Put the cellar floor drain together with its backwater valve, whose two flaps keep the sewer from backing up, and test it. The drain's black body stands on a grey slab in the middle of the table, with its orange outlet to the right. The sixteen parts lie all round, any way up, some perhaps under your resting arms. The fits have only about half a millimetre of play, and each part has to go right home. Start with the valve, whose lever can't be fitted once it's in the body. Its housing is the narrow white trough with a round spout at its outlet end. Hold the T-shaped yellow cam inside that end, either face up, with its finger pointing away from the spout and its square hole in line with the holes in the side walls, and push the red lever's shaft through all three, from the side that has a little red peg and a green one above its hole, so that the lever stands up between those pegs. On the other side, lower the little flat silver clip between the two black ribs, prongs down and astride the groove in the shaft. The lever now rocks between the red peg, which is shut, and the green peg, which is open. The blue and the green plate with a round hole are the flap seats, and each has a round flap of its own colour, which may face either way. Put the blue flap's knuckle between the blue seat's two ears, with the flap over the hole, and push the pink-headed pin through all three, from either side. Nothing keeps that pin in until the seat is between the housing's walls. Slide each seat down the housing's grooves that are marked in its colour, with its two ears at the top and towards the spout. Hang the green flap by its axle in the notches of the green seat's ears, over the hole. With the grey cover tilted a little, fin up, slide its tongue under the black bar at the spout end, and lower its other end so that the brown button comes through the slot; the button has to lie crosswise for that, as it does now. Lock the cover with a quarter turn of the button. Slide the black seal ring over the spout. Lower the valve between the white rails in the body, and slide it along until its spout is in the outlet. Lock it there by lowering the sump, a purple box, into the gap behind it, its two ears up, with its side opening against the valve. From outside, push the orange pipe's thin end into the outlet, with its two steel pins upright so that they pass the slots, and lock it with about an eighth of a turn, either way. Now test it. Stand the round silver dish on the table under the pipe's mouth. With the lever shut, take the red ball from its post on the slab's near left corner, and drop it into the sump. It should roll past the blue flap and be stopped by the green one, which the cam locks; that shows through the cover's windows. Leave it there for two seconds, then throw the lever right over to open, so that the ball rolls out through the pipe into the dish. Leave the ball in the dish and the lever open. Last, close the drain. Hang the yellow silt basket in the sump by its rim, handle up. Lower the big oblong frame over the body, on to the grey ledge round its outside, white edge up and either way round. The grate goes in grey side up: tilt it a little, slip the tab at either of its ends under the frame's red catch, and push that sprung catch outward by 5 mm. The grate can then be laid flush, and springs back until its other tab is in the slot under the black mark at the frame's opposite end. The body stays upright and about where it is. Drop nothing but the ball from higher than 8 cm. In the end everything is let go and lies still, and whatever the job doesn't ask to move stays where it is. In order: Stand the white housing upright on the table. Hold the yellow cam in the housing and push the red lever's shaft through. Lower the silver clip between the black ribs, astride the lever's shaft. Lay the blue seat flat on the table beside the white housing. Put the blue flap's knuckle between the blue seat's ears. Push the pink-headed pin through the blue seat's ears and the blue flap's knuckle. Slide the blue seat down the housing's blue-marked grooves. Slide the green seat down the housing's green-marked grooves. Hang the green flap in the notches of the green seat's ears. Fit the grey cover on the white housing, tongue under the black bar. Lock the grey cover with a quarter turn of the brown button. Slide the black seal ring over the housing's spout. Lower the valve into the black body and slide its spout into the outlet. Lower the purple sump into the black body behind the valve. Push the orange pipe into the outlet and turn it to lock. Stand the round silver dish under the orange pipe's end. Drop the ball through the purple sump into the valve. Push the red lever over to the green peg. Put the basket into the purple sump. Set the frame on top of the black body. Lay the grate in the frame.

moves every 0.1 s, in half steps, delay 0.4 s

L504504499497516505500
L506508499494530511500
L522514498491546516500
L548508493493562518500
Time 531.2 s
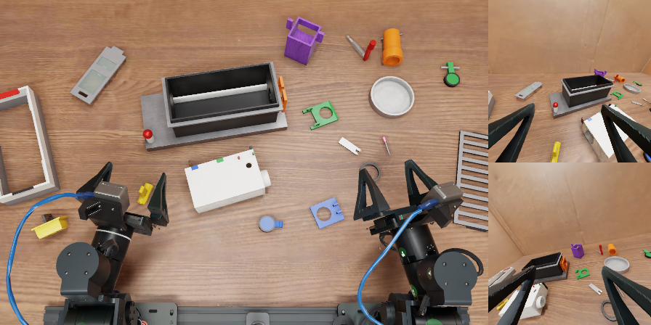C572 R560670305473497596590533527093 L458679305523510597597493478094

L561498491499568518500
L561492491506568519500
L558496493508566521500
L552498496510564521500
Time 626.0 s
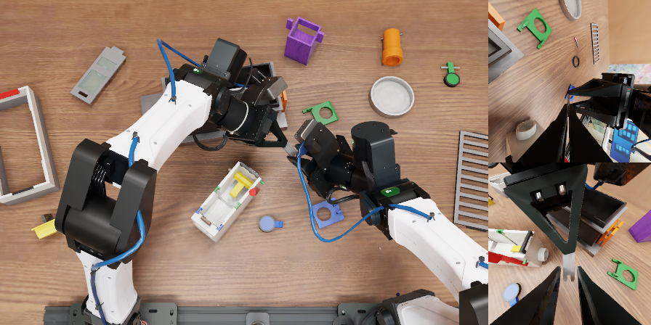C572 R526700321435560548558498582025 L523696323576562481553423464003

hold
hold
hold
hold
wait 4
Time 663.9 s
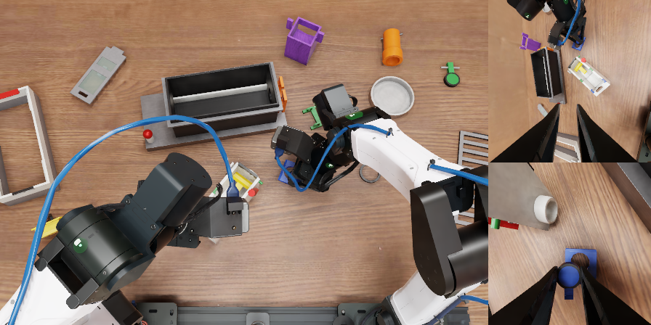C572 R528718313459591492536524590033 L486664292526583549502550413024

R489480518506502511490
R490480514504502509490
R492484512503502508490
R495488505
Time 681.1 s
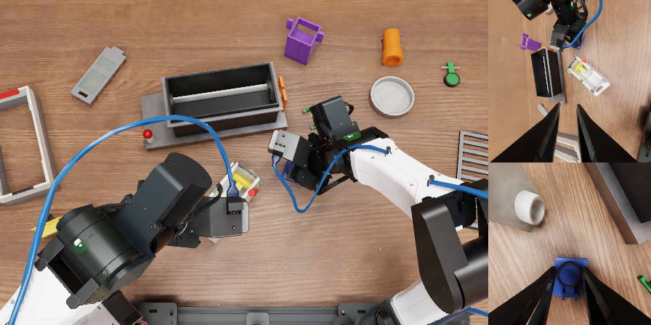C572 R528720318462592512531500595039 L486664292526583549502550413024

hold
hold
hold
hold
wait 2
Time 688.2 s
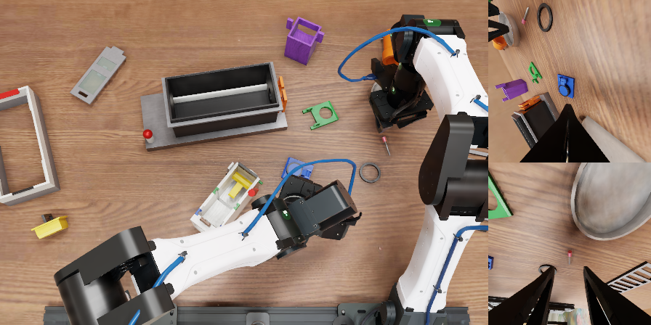C572 R578713338505598479596500527042 L530707303518582554470557423000

R499520496
R500516498
R500514498
R500514500
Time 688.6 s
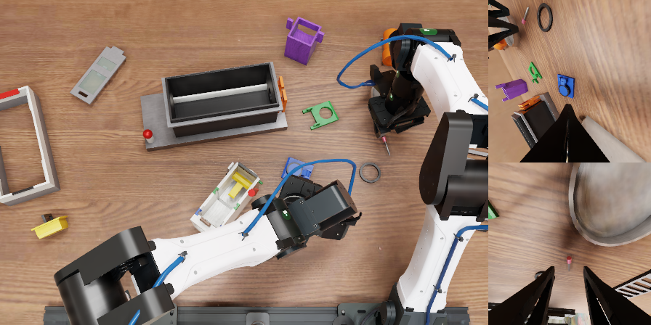C572 R579717337505598479597500526042 L530707303518582554470557423000

R500516500
R500518500
R500514498
R500508500
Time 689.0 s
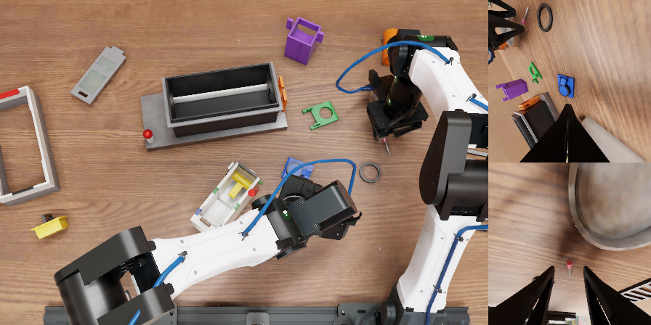C572 R579720337505598480597500526042 L530707303518582554470557423000

hold
R499500504
R499500504
R499500504
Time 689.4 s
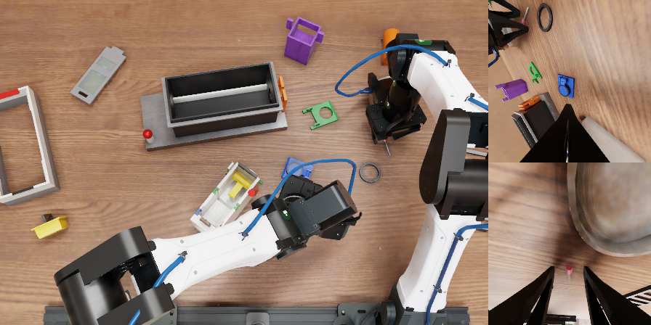C572 R579722336505598479597500526042 L530707303518582554470557423000

R499500504
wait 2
R498500502500500500460
R498500502500500500460
R498498502500500500484
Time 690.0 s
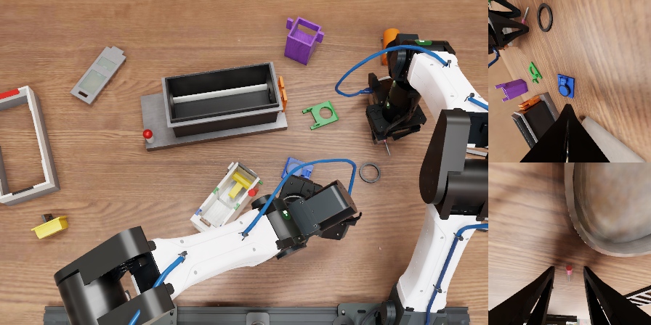C572 R579722336505598479597500525042 L530707303518582554470557423000

R498498502500500502493
R498498502500500502493
R498498502500500502493
hold
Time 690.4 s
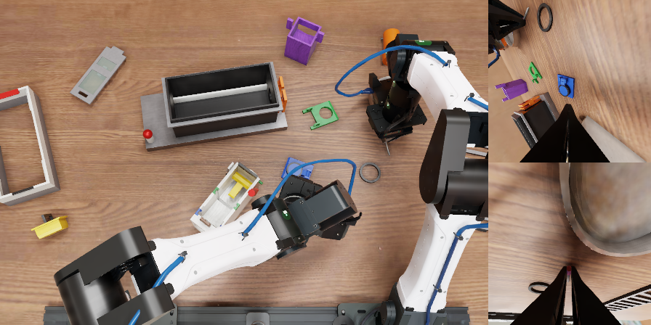C572 R579723336506598479597499524007 L530707303518582554470557423000

R499498504
R499498504
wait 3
R500484512506500499493 L506528509
R502470520510500498493 L511556518
R503460526512500498493 L506578519
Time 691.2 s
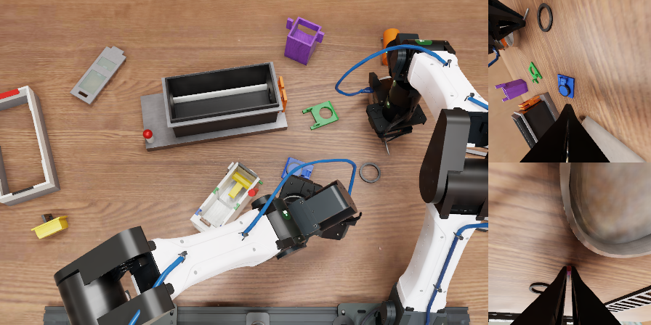C572 R579723336505598480597500524007 L530707303518582554470557423000

R483458509504512501493 L491562508495500507500
R462460493498526502493 L480536502495500507500
R436468485496534503493 L478516504
R414474485498538500493 L480512504
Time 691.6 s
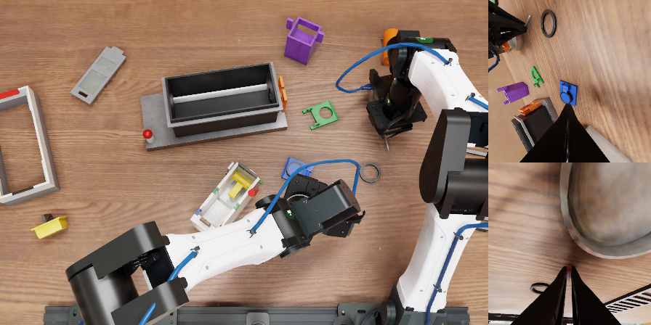C572 R579721339505598482597499524007 L534710305521581555472559424000

R413476490498532500494 L480512502
R411478490500534500493 L480512502
R413480490500534500493 L484508503
R414484487500534500494 L490504502
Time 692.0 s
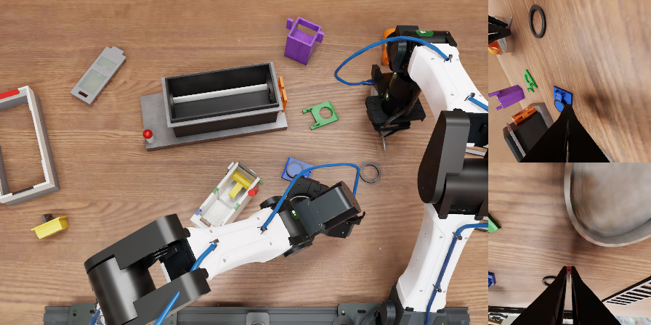C572 R575718337502598478599501512007 L535715305521581555471558424000

R416486487498532500494
R426488487498530500494
R437490489498528500494 L500496500
R447494489498524500494 L500496500
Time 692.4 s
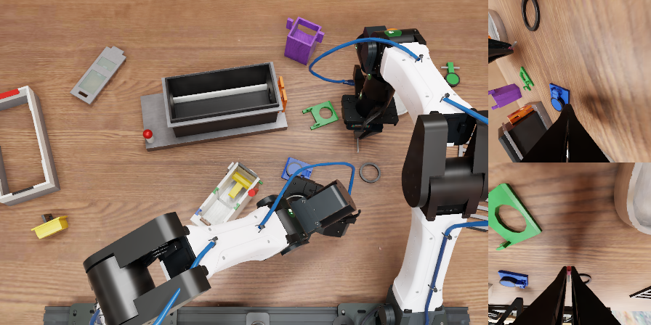C572 R561717335498597476600501497007 L532717306519582554470557423000

R456496492500520500494 L500496500
R464500492500518498494 L502496500
R470502491498516498494 L502496502
R472504493498516498494 L502494502
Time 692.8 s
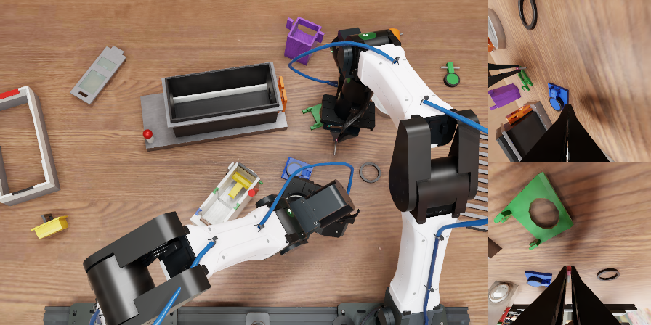C572 R551717334494597475599502484007 L532717305519582553470557423000

R474508493498516498494 L502496500
R472510493498516498494 L502496502
R472510491498514498494 L502496502
R477508488496510499494 L502496502
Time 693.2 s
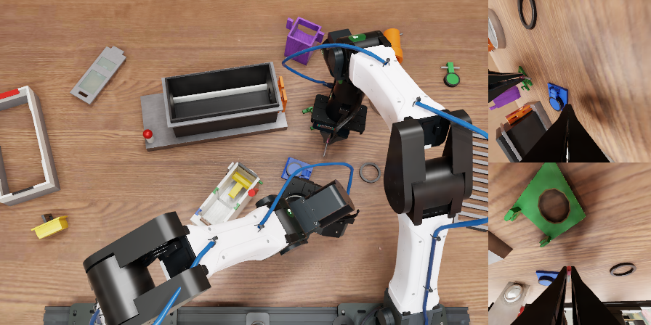C572 R546717333492596474597502474007 L532717305518582553470556423000

R486506488498506498494 L502496500
R490506490 L502496500
R492504489 L502496502
R492504487 L502496500
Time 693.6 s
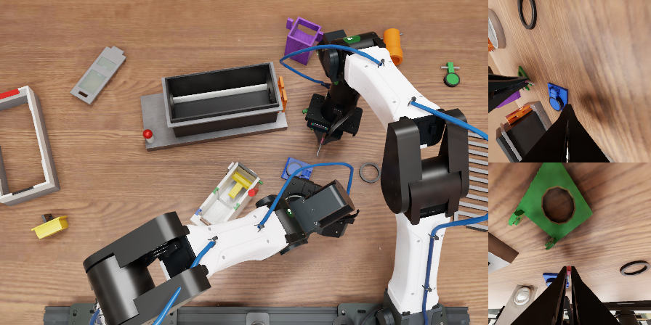C572 R544718333489596475594502467007 L532717305518582553470556423000

R494504487 L502496502
R494504487 L502496500
R498502490 L502496500
R501498496
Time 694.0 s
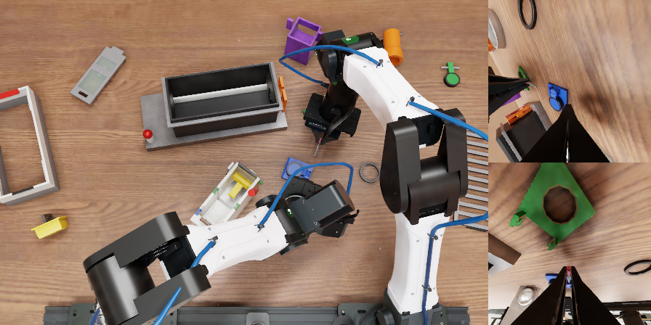C572 R543718333488596475593502465007 L532717305518582553470556423000

R502496500
R502494502
R502494502
R500496502
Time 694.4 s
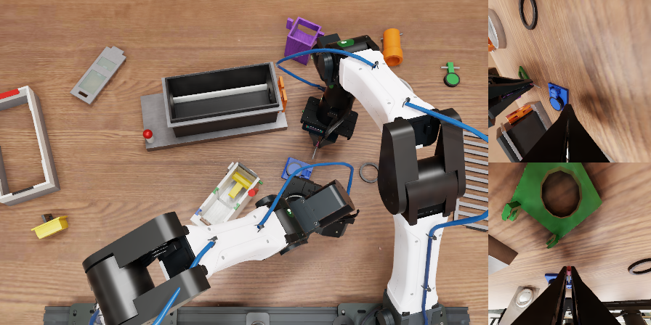C572 R542719332489596473594501465007 L532717305519582554470557423000

R500494502
R500494502
R500496502
R500496502
R500494502
R498494500
R498496500
R500496502
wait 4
R498500498 L501508504
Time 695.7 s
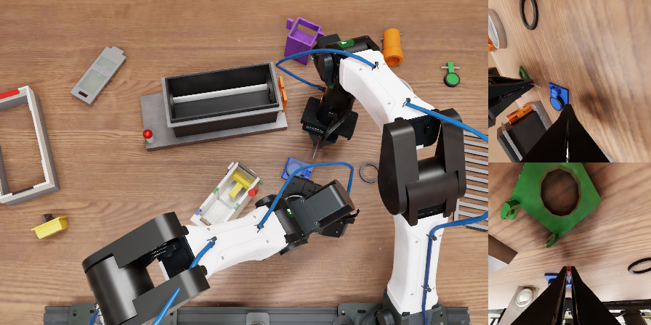C572 R542719332489596474594501465007 L532717305519582554470557423000

R497502494 L503518508
R496504491 L503526508500502498500
R496506489 L499536508
R496506491 L491542504497500505500
R499506492 L484552501494500509500
R499506492 L482556501494502511500
R497504492 L482554501494502511500
R496504491 L482550501494500511500
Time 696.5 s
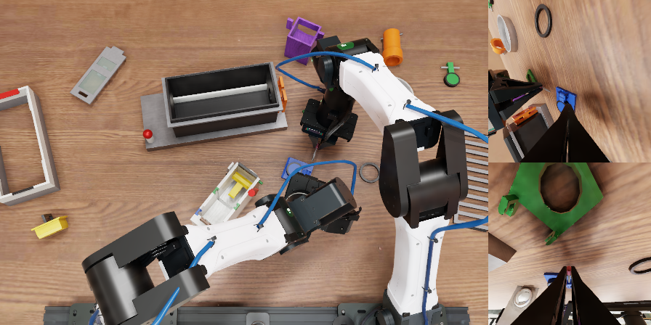C572 R542719331489596474594501465007 L535715307524580556473560425000

R494506491 L482548503494500511500
R496506489 L484544503496500509500
R496506489 L486540503496500509500
R496504491 L486536499496502509500
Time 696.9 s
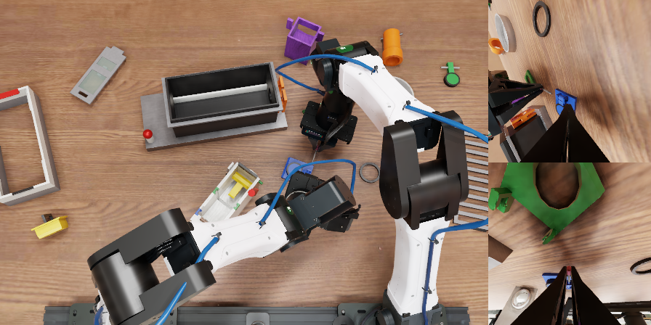C572 R542720330489596474594501465007 L535717308524580555473560425000

R497504494 L486538499496502509500
L486538499496500509500
L486538499496500509500
L485532497496500509500
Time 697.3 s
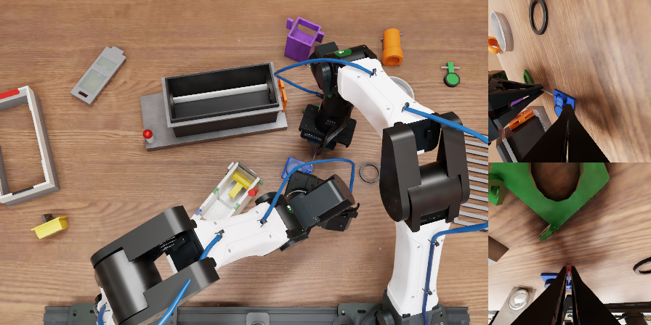C572 R541721328489596474594501465007 L535718309523580555473560425000

L489518498
L493510497
L495506497
L495506497
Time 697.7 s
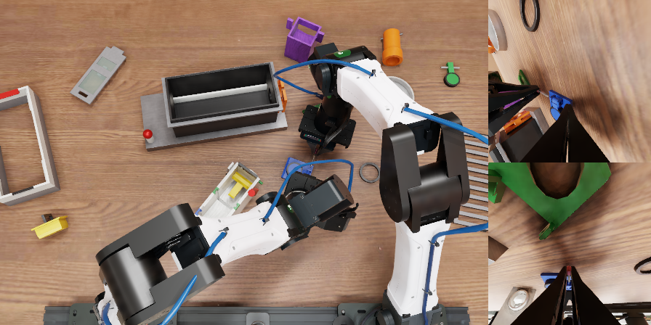C572 R541721328489596474594501465007 L535721309522581554472559424000

L498504498
hold
hold
hold
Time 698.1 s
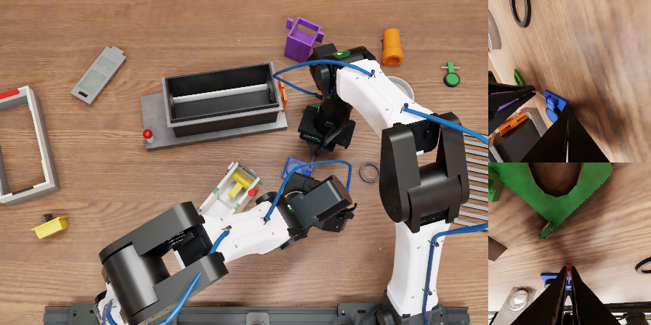C572 R541721328489596474594501465007 L534722309520582554471558424000

hold
R497500494
R494498491502500502494
R494496491
R497494496
R498496498
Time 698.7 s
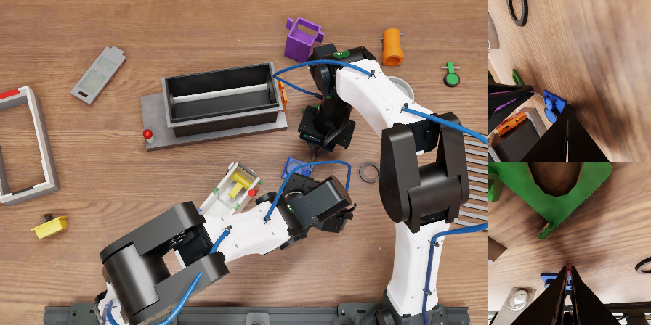C572 R541721328489596474594501465007 L533723309520582554471557423000

hold
hold
R498496500
R498496500
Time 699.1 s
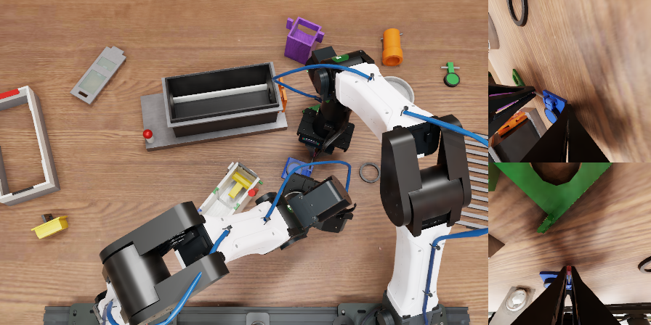C572 R540721326489596475594501465007 L533723309520582554471557423000

hold
hold
hold
hold
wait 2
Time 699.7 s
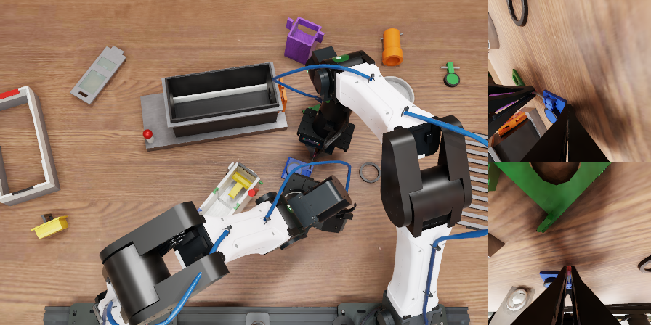C572 R540721326489596475594502465007 L533723309520582554471557423000

hold
hold
hold
hold
R499500496
R496500491
R497500492
R497500496
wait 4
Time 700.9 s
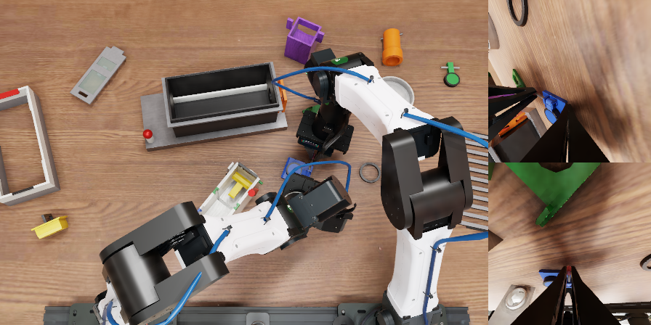C572 R540721325489596475594501465007 L533723309520582554471557423000

hold
hold
R497500494500502502494
R496500491
R496498489
R497498494
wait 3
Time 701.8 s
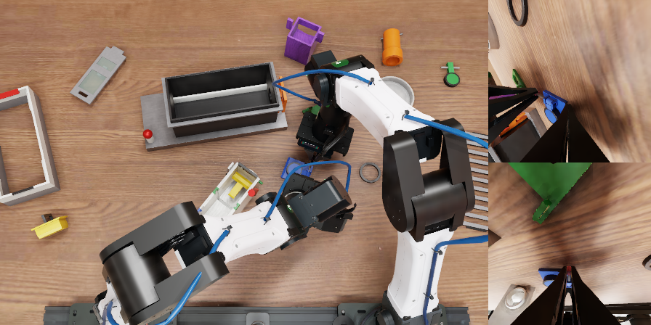C572 R539721324488596475593502464007 L533723309520582554471557423000

R497500494
R496500491500502500494
R494500489
R494500489
R494500487
R496500487
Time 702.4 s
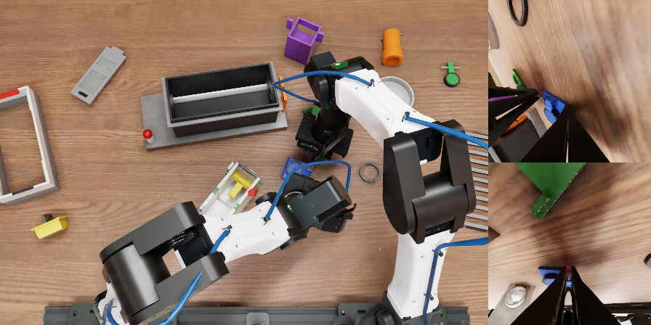C572 R539720324488596475593502464007 L533723309520582554471557423000

R496500487
R496500489
R497502492
R497502496
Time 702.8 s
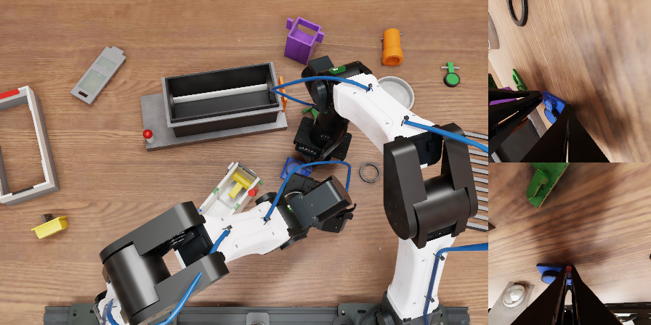C572 R538720321488596476593502464007 L533723309520582554471557423000

hold
hold
hold
R500500500500500500514
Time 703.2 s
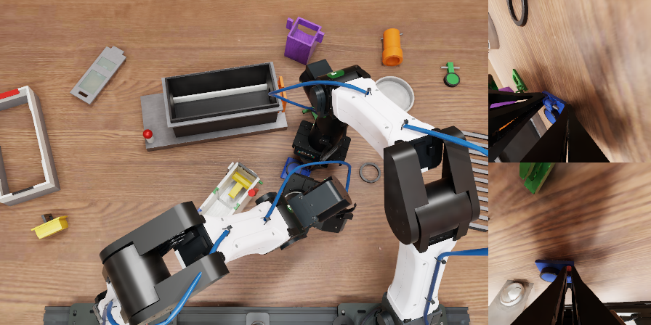C572 R537720320488596476593503463007 L533723309520582554471557423000

R500500500500500500505
hold
hold
hold
hold
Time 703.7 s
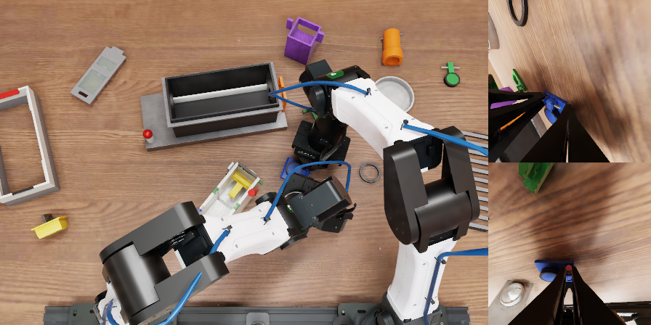C572 R537720320488596476593502463013 L533723309520582554471557423000

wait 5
R505498503
R507498507
R507498507
R507498507
R505498507
R505498507
R503498508
R504498509
R504498509
R503498508
R503500506
hold
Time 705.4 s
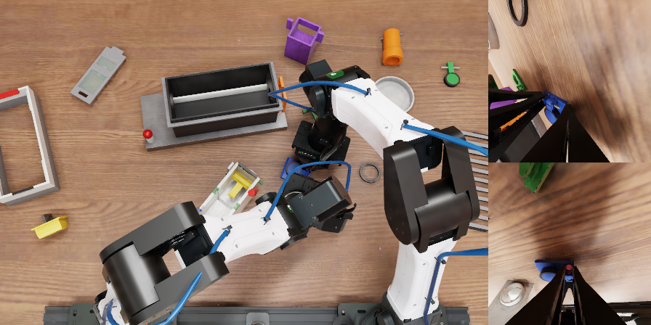C572 R537720320488596476593503464012 L533723309520582554471557423000

R500502500498502500488
R502502498498500498488
R502504498498500498494
R500504500498500498494
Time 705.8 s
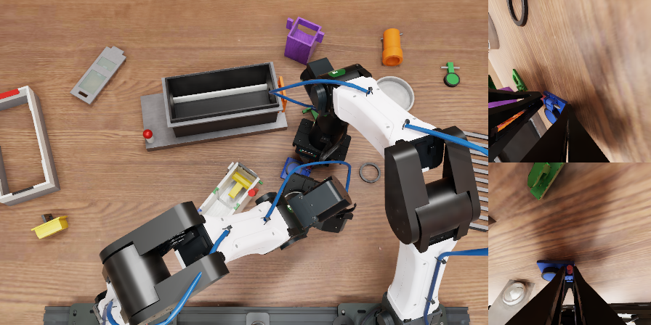C572 R537720321487596477593504464012 L533723309520582554471557423000

R500504498498500500494
R500506498
R501506496
R501506496
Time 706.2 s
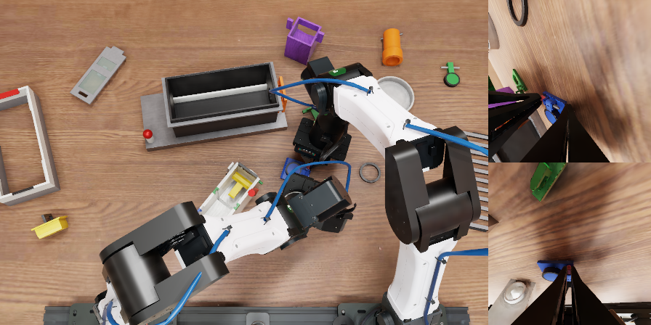C572 R537720321487596477593504464007 L533723309520582554471557423000

R502506498
R500506498
R500504498
hold
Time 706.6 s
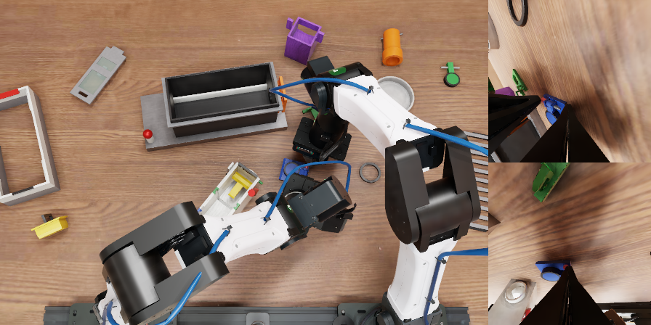C572 R537719321487596477593504464000 L533723309520582554471557423000

hold
R497500496
R495502493 L500500502
R494502489500500498500
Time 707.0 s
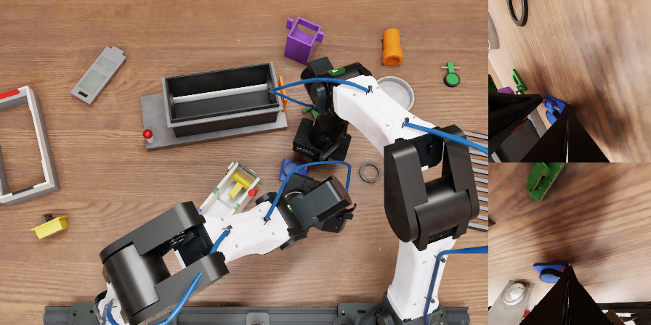C572 R538720321487596476593503463000 L533723309520582554471557423000

R493502483 L501500504
R492504481 L501500504
R492504479 L503500506
R491500483 L503500506
R491498485 L503500508
R492496487 L503500508
R492496487 L503500508
R492496487 L503500508
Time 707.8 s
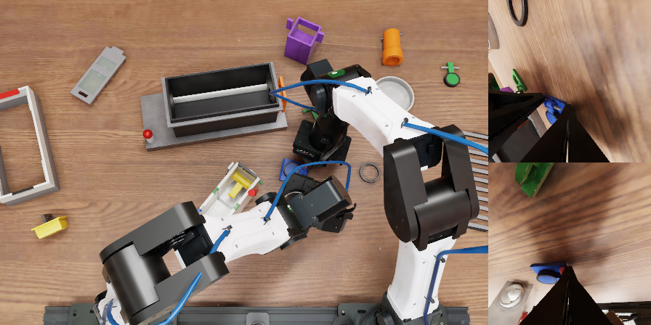C572 R538721320488596475593502463000 L533723309520582554471557423000

R492496487 L503500508
R492494487 L503500508
R492494489 L503498508
R492496491 L503500506
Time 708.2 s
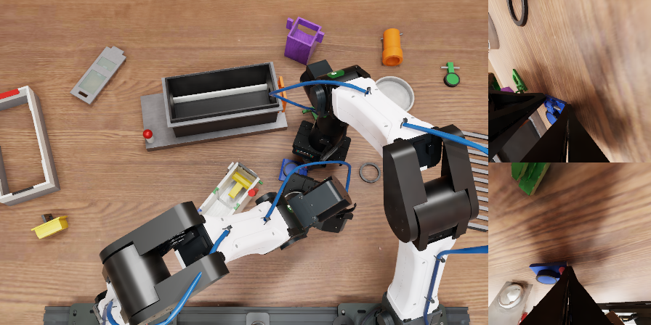C572 R538721320488596475593502463000 L533723309520582554471557423000

R500500500500500500500 L500500500
R500500500
L500498500
L498498498
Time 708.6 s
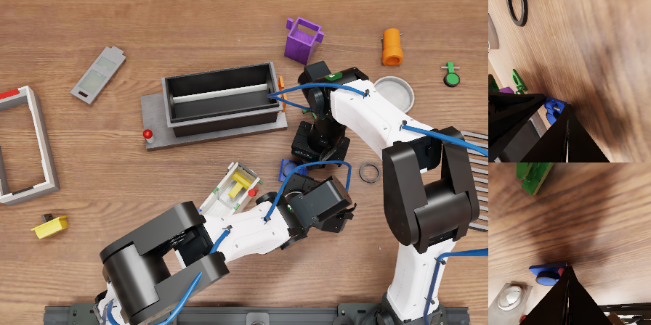C572 R537721320489597477593501463000 L533723309520582554470557423000

L497496496
L497496496
R500500500500500500515 L498496498
R500500500500500500515 L498496498
R500500500500500500510 L500496498
L497496496
L498496498
L498496498
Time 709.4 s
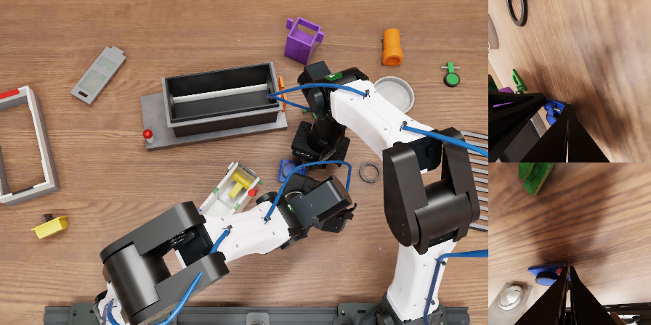C572 R537721320490597477593501463009 L533723309520582554470557423000

L498496498
L498496498
L498496498
L498496498
L498496498
L498496498
L500496498
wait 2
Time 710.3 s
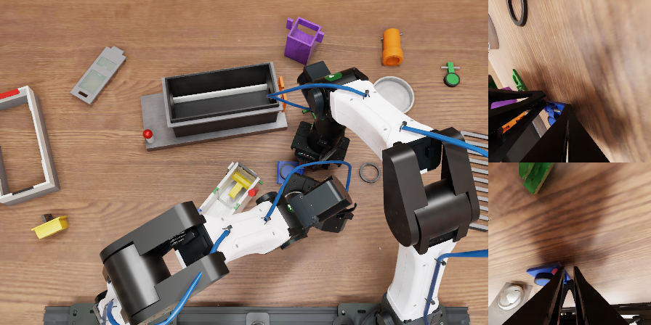C572 R537721320490597477593501463014 L533723309520582554470557423000

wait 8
R503492508502502500500 L507478495502502498500
R507486515504502501500 L512458488505504493500
R508472523507502503500 L513440483504502491500
R508458531509502504500 L510436476502502491500
R507452529511500504500 L498432480501492492500
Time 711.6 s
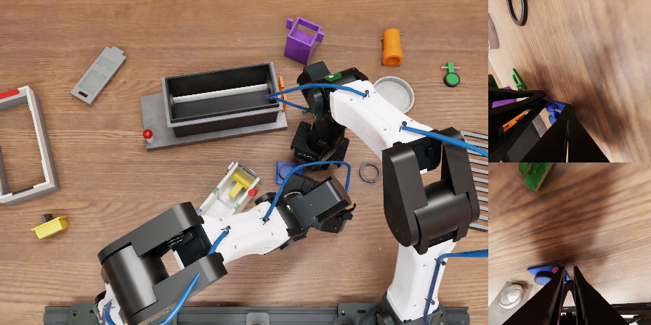C572 R537721319489597477593502463014 L533722308520582553470557423000

R509450527513500506500 L494422491498482488500
R510454519511498506500 L496414501499476484500
R508466521516490509500 L498402511502472477500
R504476524523482512500 L492398514504468477500
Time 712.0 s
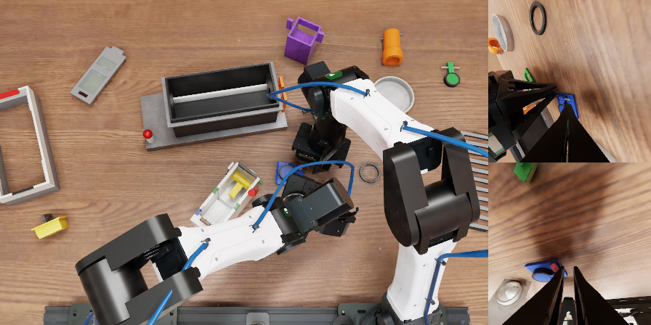C572 R538719318490596474593500463014 L533714305522582553471558424000

R504484520525476514500 L484398513504466477500
R506492511516480511500 L495424517505474481500
R510494508516480509500 L487430519505474481500
R508496511521478512500 L469434520503472483500
